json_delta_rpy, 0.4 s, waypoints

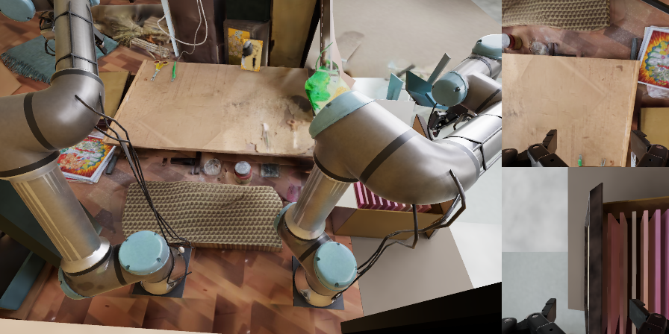R 425 -664 303, -1 -28 -96, 0 96 -28, 87. L 621 568 383, 20 -22 -96, -5 97 -23, 88. Camera -197 -24 924, 57 1 -82, 6 -100 3

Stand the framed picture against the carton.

{"done": true}
